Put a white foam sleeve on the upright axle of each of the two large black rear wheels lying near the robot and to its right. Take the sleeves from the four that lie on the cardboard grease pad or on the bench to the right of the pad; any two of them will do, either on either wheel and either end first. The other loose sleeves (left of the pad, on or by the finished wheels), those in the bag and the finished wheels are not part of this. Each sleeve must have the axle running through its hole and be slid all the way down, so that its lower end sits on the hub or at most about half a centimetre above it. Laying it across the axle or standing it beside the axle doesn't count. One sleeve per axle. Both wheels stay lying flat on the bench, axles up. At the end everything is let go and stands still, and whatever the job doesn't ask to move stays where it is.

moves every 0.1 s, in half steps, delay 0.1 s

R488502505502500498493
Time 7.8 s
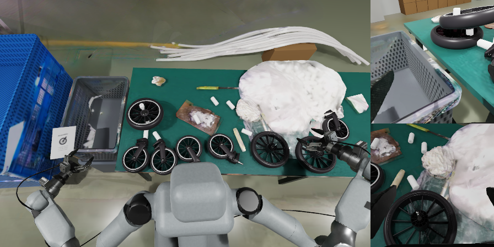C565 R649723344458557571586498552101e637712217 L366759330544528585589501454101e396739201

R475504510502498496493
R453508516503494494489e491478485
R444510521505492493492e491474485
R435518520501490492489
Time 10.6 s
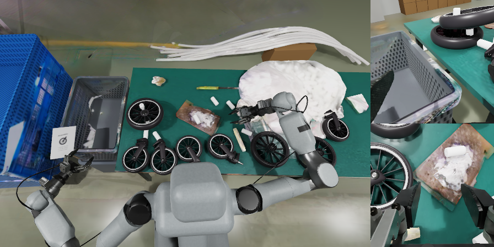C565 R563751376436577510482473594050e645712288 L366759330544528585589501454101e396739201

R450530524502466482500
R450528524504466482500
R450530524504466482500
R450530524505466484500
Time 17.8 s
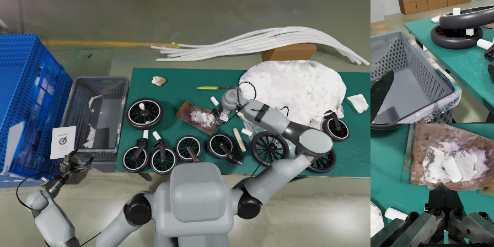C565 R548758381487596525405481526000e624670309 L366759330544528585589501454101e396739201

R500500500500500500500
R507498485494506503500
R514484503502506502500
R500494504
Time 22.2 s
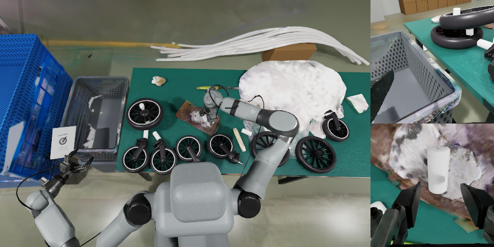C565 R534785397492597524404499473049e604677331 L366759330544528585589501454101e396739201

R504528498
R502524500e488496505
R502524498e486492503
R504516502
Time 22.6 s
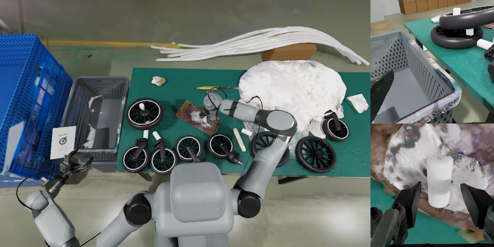C565 R535791397492597523404498473049e603678332 L366759330544528585589501454100e396739201

R502512502
R500514500
R500514500
R500512500500498500460e484488503
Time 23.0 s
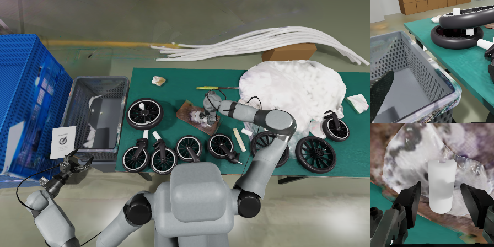C565 R535793397492597523404499473049e603678332 L366759330544528585589501454100e396739201

R500512500500498500460e482484502
R504504504502500498461
R504502502500502498478
R504502502500502500478
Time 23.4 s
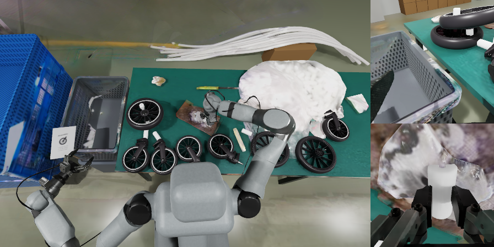C565 R534795397492597523404499472022e600676333 L366759330544528585589501454100e396739201

R504502502500500500478
R504502502
R504502502
hold
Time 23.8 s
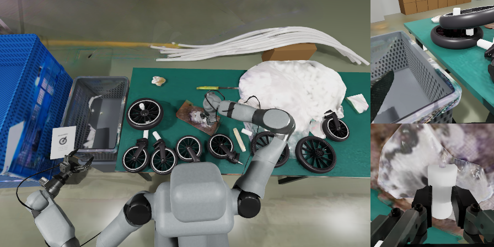C565 R534795397492597523404499472022e600676332 L366759330544528585589501454100e396739201

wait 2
R502472502
R502442502
R500418500499518506490
R504412496497532512490
R521418490497536514490
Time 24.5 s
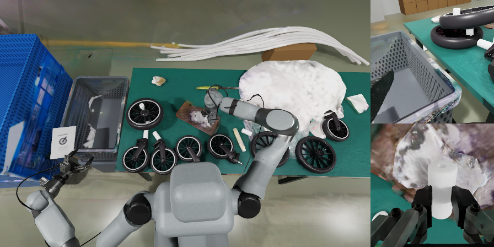C565 R536784396493597521402497481022e602671329 L366759330544528585589501454100e396739201

R535426483495538512490
R546438472493538513490
R550444470493536513490
R555450467491536513490
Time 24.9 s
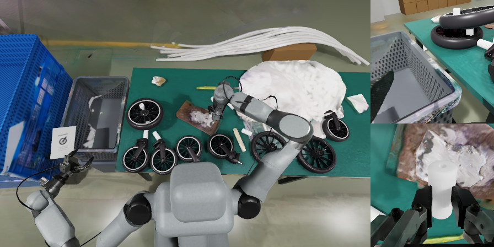C565 R543772393490598520401489505022e608665321 L366759330544528585589501454100e396739201

R553448467491536513490
R555448467493536513490e561512442
R553448465493536513490e561518440
R549448464491534517490
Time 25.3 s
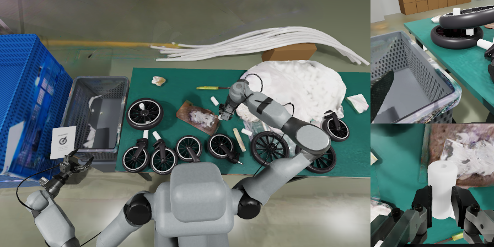C565 R558762385487598516409482536022e621665308 L366759330544528585589501454100e396739201

R551444467491534515490
R556448469491536515490
R554446471491536517490
R554452471491536517490e532506435
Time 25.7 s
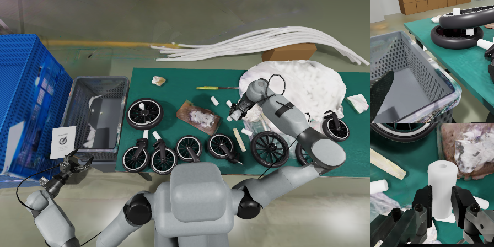C565 R568753378482598512421478557022e630668297 L366759330544528585589501454100e396739201

R550458474493536517490e527502437
R552464473491536517490
R552470471492534521490
R554476473492534521490
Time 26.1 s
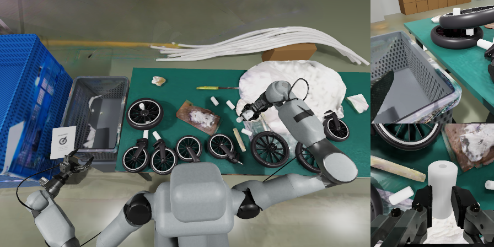C565 R581745371473596511444475579022e638672283 L366759330544528585589501454100e396739201

R552480471494534521490e529538437
R552484471494534523490e526544435
R556490471494534523490
R554498471494534525490
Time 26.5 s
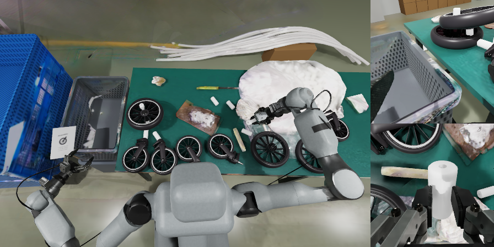C565 R592743365462592512469475592022e644682271 L366759330544528585589501454100e396739201

R552500473496532524490e512532431
R554502473496532524490e503514425
R554506473498534526490
R554508473498534526490
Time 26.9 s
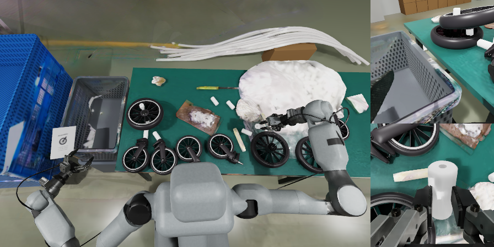C565 R602744359452586517492476597022e647689259 L366759330544528585589501454100e396739201

R558510471498532524490e472440436
R558512473500532524490e469438446
R560516471498532524490
R552516471498532526490
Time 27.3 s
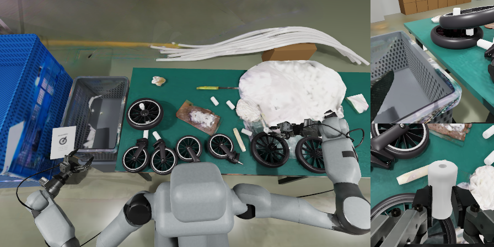C565 R614746353441575530522478595022e642679245 L366759330544528585589501454100e396739201

R550512476502532526490
R548510478504532526490
R541508482504528526490e486482477
R525504490503518516490e489484491
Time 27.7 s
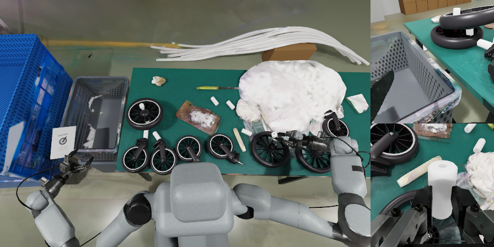C565 R624748348436562545546484588022e639676237 L366759330544528585589501454100e396739201

R521506490503520516490
R518500494508522519490
R513504493505518516490
R510498497508520517490
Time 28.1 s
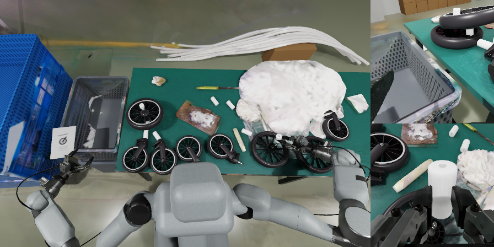C565 R628749346436554555558487580022e637675235 L366759330544528585589501454100e396739201

R508496499510524521490
R506500495505516516490
R502498498508516517490
R506494501514524521490
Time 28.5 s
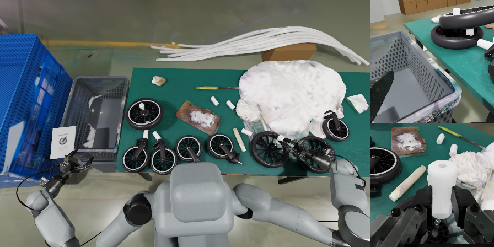C565 R631750345439542567571492570022e636675230 L366759330544528585589501454100e396739201

R504500498507518515490
R502498498509518515490
R506492501514524521490e493528461
R502500496509516515490e495532462
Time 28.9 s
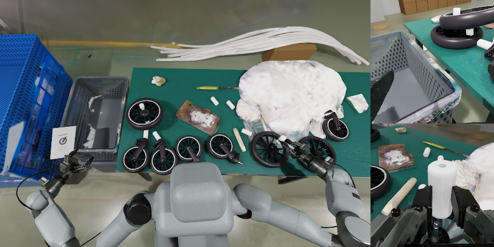C565 R633750345446530578582497558022e635677226 L366759330544528585589501454100e396739201

R496494502505506506490
R497492506
R498492504
R498492504
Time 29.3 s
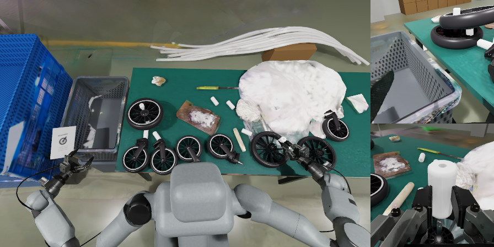C565 R633750344448526582584499554022e634680222 L366759330544528585589501454100e396739201

R498492504
R498494504
R500496504
hold
hold
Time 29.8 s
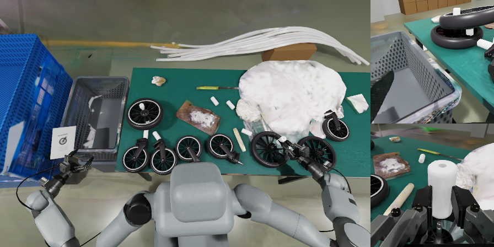C565 R633749345448525582584499554022e634680222 L366759330544528585589501454100e396739201

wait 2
R500512500502500502490
R498522498
R500532496
R502532498e509534493
R502538498e511542491
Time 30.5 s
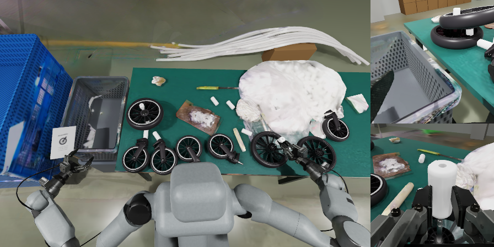C565 R633752345448524582584499554022e635682224 L366759330544528585589501454100e396739201

R502538500
R502544498
R502544496
R500538496e508536497
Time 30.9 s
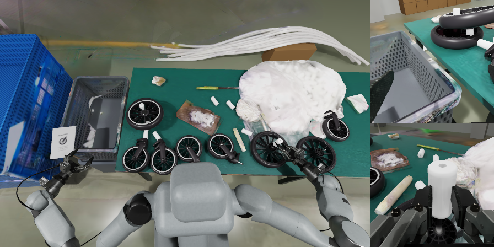C565 R633760345448524582584499554022e638688223 L366759330544528585589501454100e396739201

R502530498e505540488
R504520500
R502514498
R500514498
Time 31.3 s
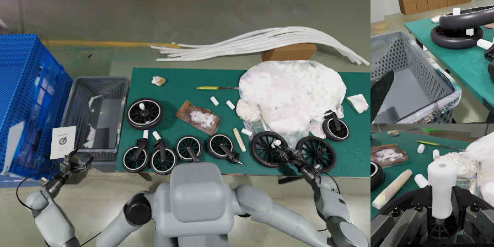C565 R633765345448524582584499554022e639693223 L366759330544528585589501454100e396739201

R502514498e499530488
R500518498e499536484
R504512500
R502514498
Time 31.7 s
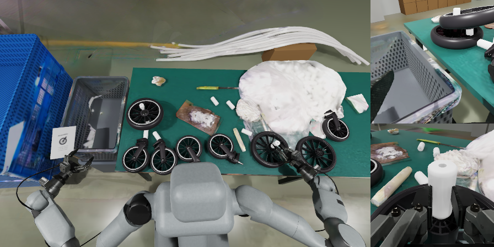C565 R633768345448524582584499554022e639697221 L366759330544528585589501454100e396739201

R502514498
R500510498e497520490
R500506498e497520488
hold
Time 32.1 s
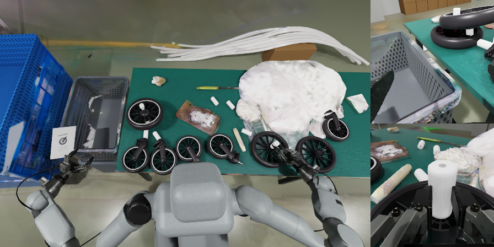C565 R633770345448524582584499554022e639699221 L366759330544528585589501454100e396739201

R500504496
R500504496
R500504496
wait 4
R502500498500500502528
R502500498500500502528
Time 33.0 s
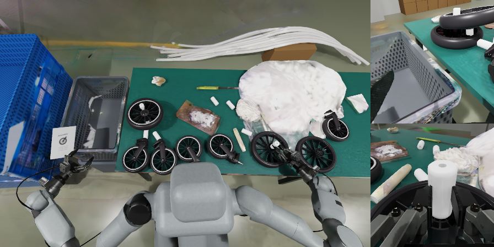C565 R633770345448524582584499554022e638700220 L366759330544528585589501454100e396739201

R502500500500500500524
R500498502500500500507e497512492
Re497512492
hold
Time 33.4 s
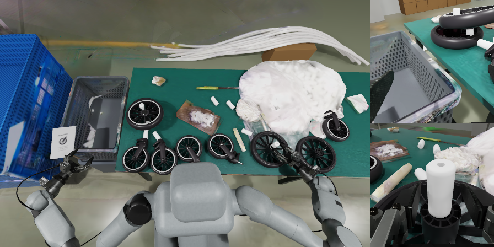C565 R633770345448524582584500554049e638701219 L366759330544528585589501454100e396739201

hold
hold
R498484498
R498464500
R493438509498500496500
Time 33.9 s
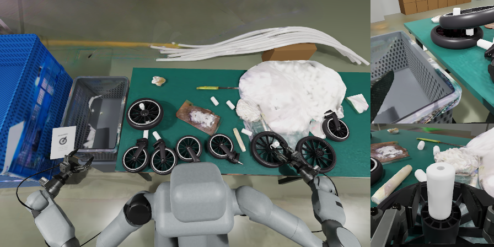C565 R633768344448524582584500554049e637701218 L366759330544528585589501454100e396739201

R487422513491500493500
R479426518481496486500
R474440522472496478500
R466450529470494475500
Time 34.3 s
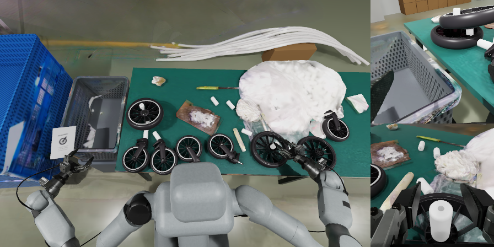C565 R631756347450537578585501553049e634694214 L366759330544528585589501454100e396739201

R461456532470492477500
R459468536470492477500
R457478538470492475500e512454549
R455490538470490475500e520458563
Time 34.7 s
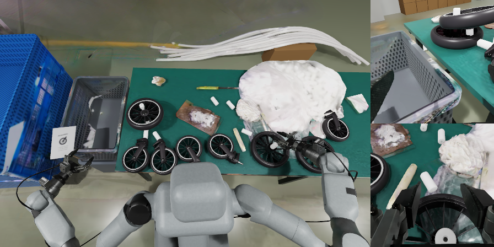C565 R625749353455562565583501556049e634685219 L366759330544528585589501454100e396739201

R455500538470490475500
R455510540472490474500
R455516540472488474500
R457526540472488474500e520470611
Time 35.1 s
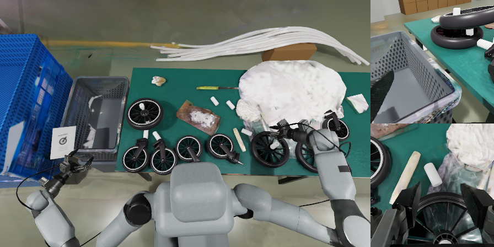C565 R617751359464580548580500560049e639680232 L366759330544528585589501454100e396739201

R461530542474488474500e501438620
R465544535471488472500
R467552531472486474500
R472560527474484474500
